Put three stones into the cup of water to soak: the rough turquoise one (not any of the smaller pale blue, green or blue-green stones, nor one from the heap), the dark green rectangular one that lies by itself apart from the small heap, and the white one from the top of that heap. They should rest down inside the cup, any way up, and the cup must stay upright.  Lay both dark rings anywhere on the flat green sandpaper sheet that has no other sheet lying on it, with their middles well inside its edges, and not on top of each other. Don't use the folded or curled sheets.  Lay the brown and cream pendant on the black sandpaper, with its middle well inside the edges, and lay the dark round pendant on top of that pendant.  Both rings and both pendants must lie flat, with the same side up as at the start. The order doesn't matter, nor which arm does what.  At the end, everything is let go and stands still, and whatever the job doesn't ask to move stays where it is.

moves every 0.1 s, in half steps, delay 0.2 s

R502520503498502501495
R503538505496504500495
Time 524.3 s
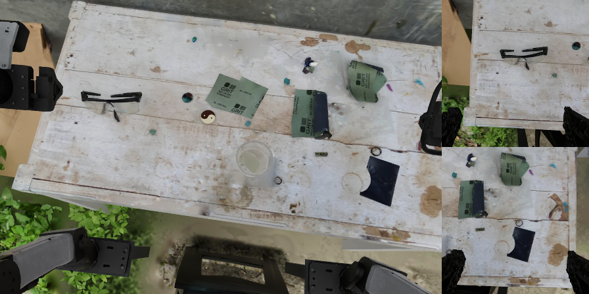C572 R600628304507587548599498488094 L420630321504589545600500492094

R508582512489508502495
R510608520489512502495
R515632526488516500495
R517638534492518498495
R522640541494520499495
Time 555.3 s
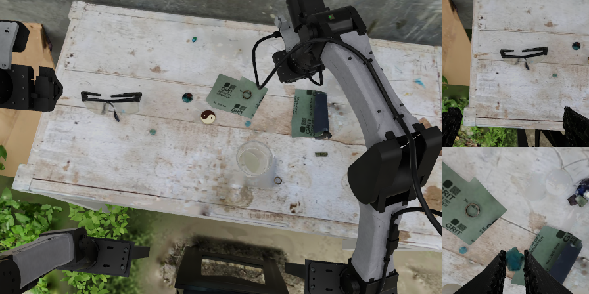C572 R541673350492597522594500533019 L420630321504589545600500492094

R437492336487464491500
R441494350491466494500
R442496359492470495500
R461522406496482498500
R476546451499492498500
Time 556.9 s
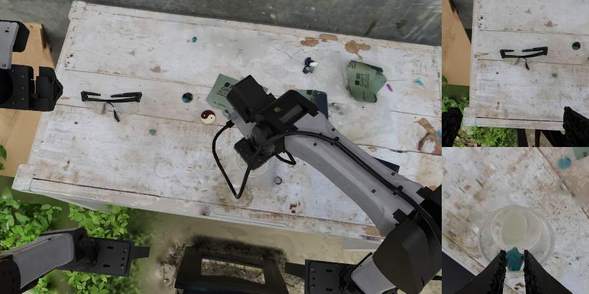C572 R523680306494600507578500563019 L420630321504589545600500492094

R500504504
R500504504
R499504503
R499504503
R499502503
R502502503
R502502503
R502502503
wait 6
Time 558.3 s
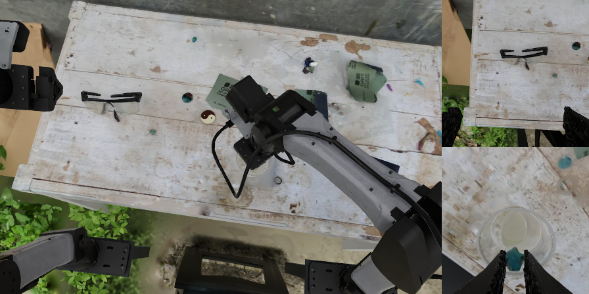C572 R522681306494600506578500562019 L420630321504589545600500492094

hold
R499514503
R499530503
R501548502
R505562497
R505560497
R502552499
R501538502
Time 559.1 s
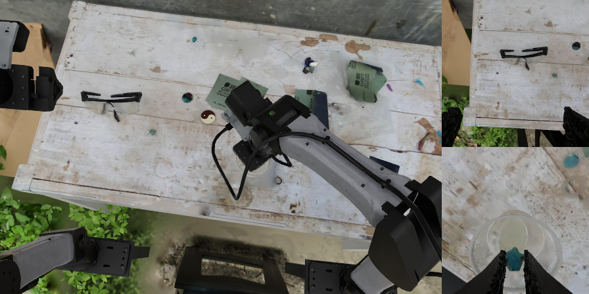C572 R522687306495600506578500562019 L420630321504589545600500492094

R500532500
R502528499
R504526495
R506522494
R506516491
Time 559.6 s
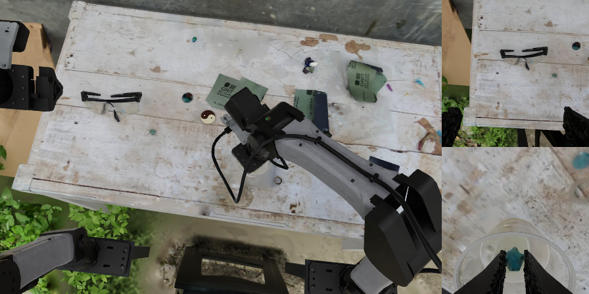C572 R522692307494600507578500562019 L420630321504589545600500492094

R506514491499498498514
R506512491499498498508
R508512490
R506510491
R508510490
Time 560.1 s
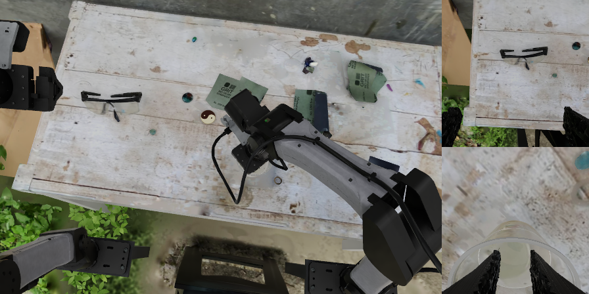C572 R522694307493599508578500562028 L420630321504589545600500492094

R509508492
R509508492
R508508490
R508508490
R508508490
R508508490
R508508490
R509508492
R507506493
R503502498
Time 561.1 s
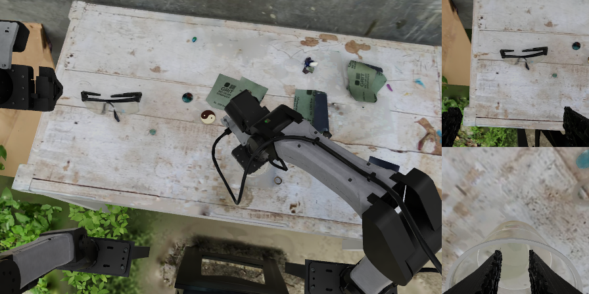C572 R522694307494599508578500562027 L420630321504589545600500492094

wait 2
R502478499
R502456499
R494408506501502502500
R489362512502506503500
R456368550508522505532
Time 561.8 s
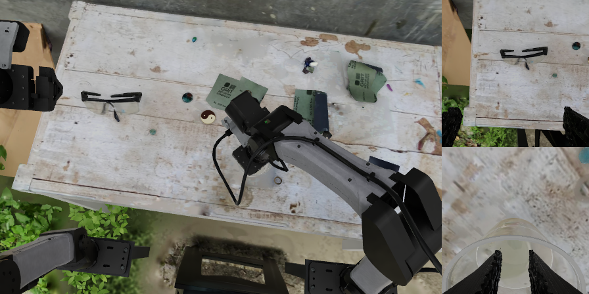C572 R522694307494600507578500562027 L420630321504589545600500492094

R433400574508538505532
R416460595507552503518
R408512597502558499500
R419552581501554497500
R430566572504550500500
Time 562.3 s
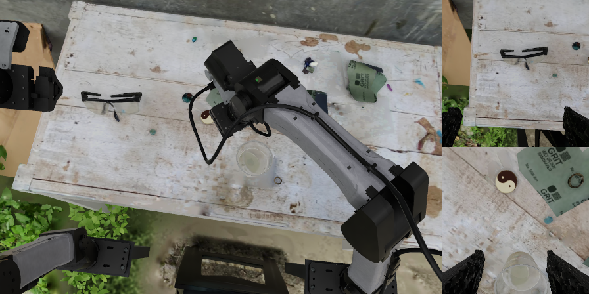C572 R507673325488597520588501548059 L420630321504589545600500492094

R462576541502536496500
R482582524501524497500
R490564511502514499500
R489550512506508501500
R486530511506504501500
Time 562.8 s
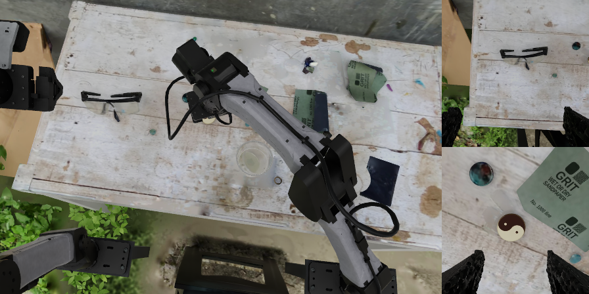C572 R497689336494598521596500527059 L420630321504589545600500492094

R488520510
R492514505
R492510503
R494510502
R493510500
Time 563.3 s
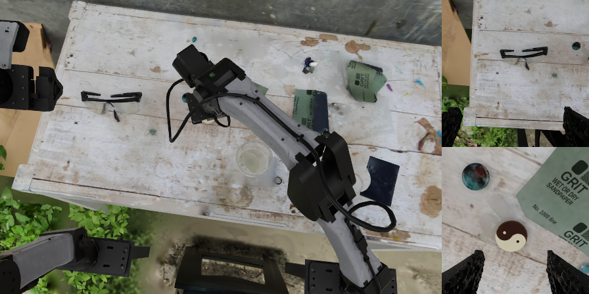C572 R496692337494597523597500526059 L420630321504589545600500492094

R496510500
R494510499
R494510499
R494510499
R494510499
R494510499
R494510499
R491524501
R488540500502502496500
R488552503
R488558500
R489552502
R492542503
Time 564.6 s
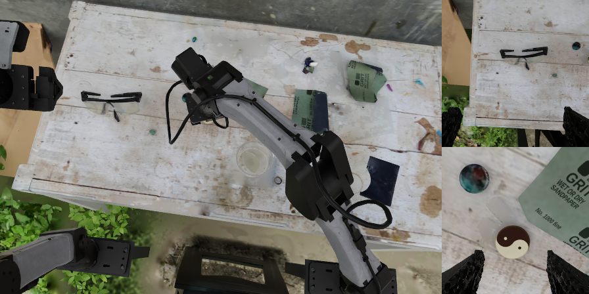C572 R495696338494597523597499525059 L420630321504589545600500492094

R492532503
R493528500
R493526500
R493524500
R496514500
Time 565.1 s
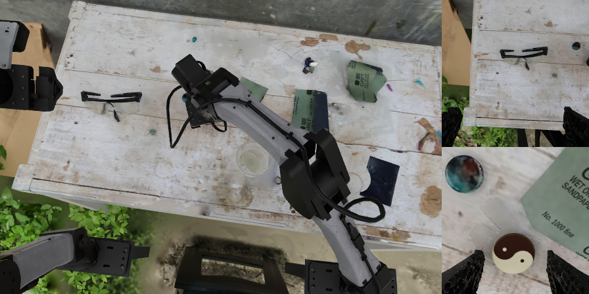C572 R495701338495597524597499525059 L420630321504589545600500492094

R499506498500500500500
R499506498
R499506498
R497504499
R499504498
R499504498
R499504498
R499504498
R499504498
R499504498
R499504498
R499504498
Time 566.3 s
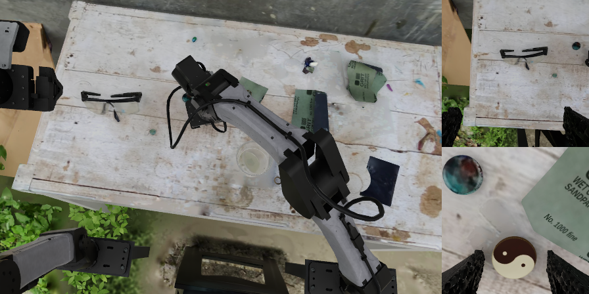C572 R495702339494597524597499525059 L420630321504589545600500492094

R501504497
R499504498
R499504498499500498495
R501504497499500498495
R501504497499500498495
R501502497500500500495
R501502497500500500495
R501504497499500498495
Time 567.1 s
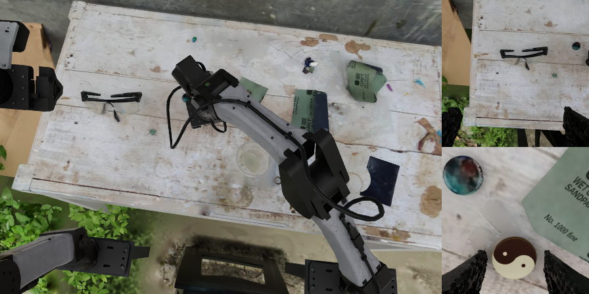C572 R495702339494597524597500525053 L420630321504589545600500492094

R502504496499500498495
R502504496499502498495
R502504496499500498495
R503504493499500498495
R503504493498500497495
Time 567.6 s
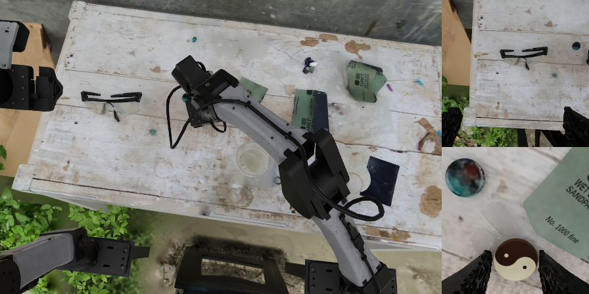C572 R494702339494597525597500525044 L420630321504589545600500492094

R503504493498500497495
R503504493496500498495
R503504493496500498495
R503504493496500498495
R503502493496500498508
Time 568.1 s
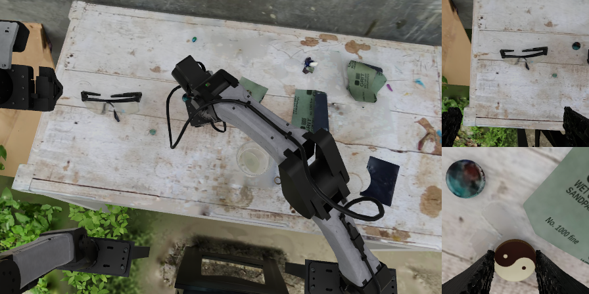C572 R494702339493597525597500525039 L420630321504589545600500492094

R503504493
R501502494
R502482496
R502464496
R509416492499502498500
R515372493500504500500
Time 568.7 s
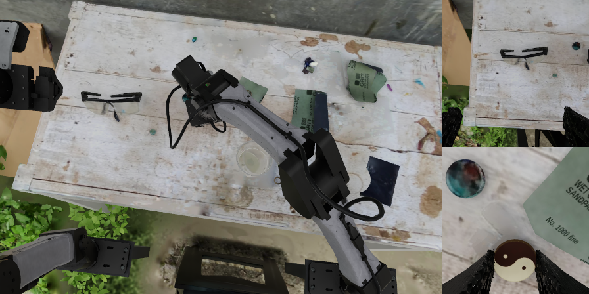C572 R494702339493597525597500525039 L420630321504589545600500492094

R558358475500510500500
R600352459500518500500
R645380437499526498500
R667402442503532501500
R671436444504534502500
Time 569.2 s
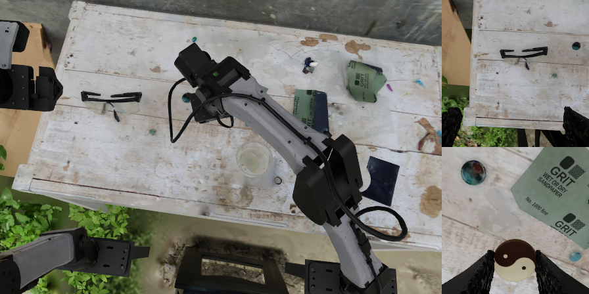C572 R501686334496597523597499523039 L420630321504589545600500492094

R662458453509532503500
R652466459513530506500
R650466463516530506500
R649462466516530506500
R650464463516528506500
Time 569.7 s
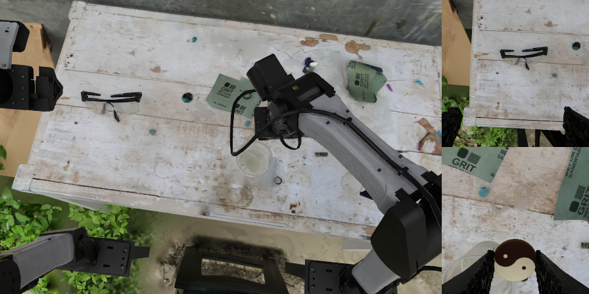C572 R537680319503598518600496502039 L420630321504589545600500492094

R651470457514524503500
R651474453512522504500
R648476452511520502500
R647478451509518503500
R644484450509516503500
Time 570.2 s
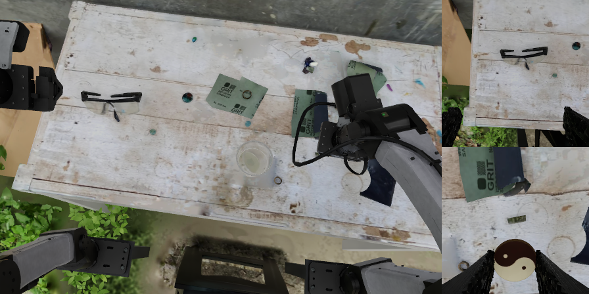C572 R571678309508598520597497477039 L420630321504589545600500492094

R642490447509514503500
R619520459508508505500
R597546478509502503500
R553566504511492502500
R525574527513488501500
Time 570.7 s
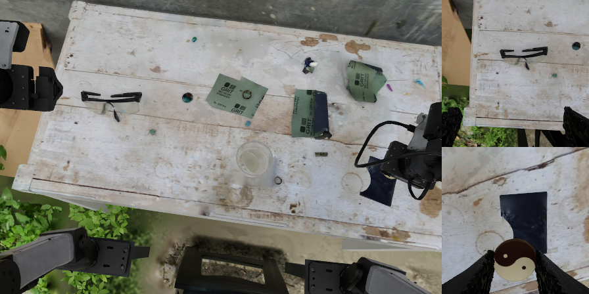C572 R603680296512598517590497456039 L420630321504589545600500492094

R508560538513488501500
R505540542514490500500
R505514537516492499500
R502500529516494499500
R500494522513496501500
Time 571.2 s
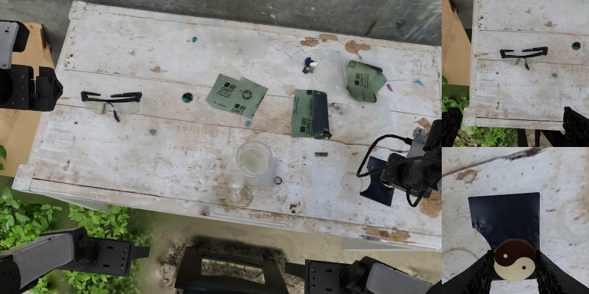C572 R608694295511598516590497457039 L420630321504589545600500492094

R496494517508496502500
R495492515508496502500
R494494513507496503500
R496494512507496503500
R496494512507496503500
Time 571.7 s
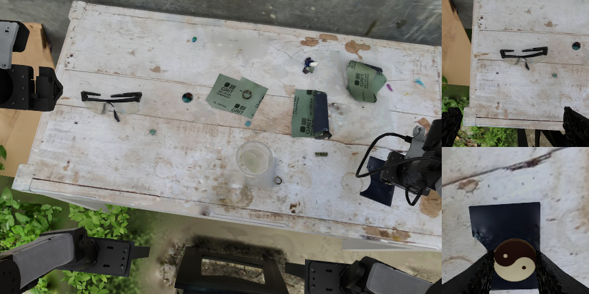C572 R608695297512597519591497458039 L420630321504589545600500492094

R496494512507496503500
R496494512507496503500
R496494512507496503500
R496494512507496503500
R497494509506498501500
R499494506
R500494504
R499496503
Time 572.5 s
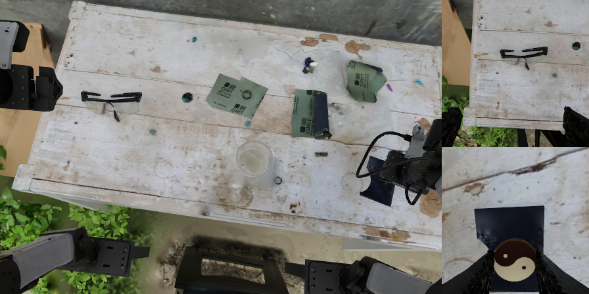C572 R608694298510597521591499459039 L420630321504589545600500492094

R499496503
R499496503
R499496503
R499496503
R501496502
R501496502
R498496501
R499496503
R500504504
R502512506
R503522508
R503532508
R503530508
R503524508
R502516506
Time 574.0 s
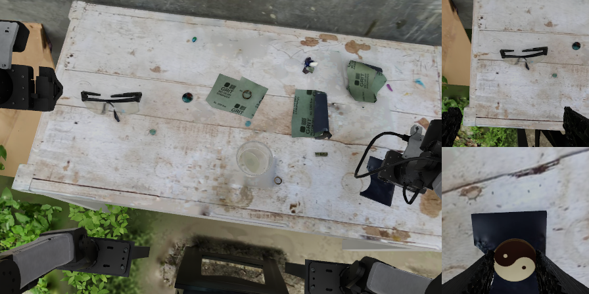C572 R608698299510597521591499459039 L420630321504589545600500492094

R500514504
R499512503
R499512503
R500508500
R502506499
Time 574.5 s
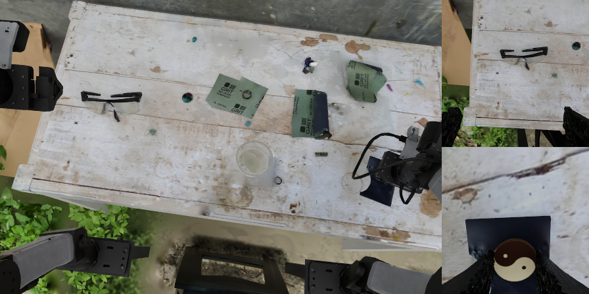C572 R609700300511597522591499459039 L420630321504589545600500492094

R501504497498500501514
R499504498498500501513
R497504499498500501508
R499504498
hold
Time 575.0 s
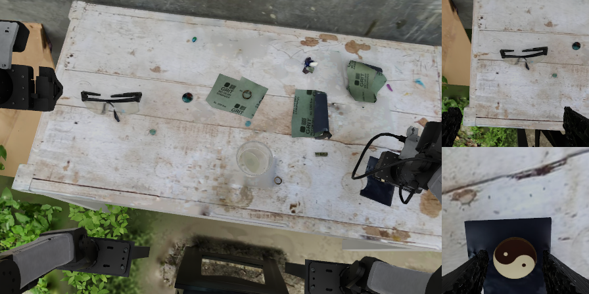C572 R609701300511597522591499459051 L420630321504589545600500492094

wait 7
R498484501
R500466500500498500500
R494422502500490500495
R492378505501484502495
R472362508500458500495
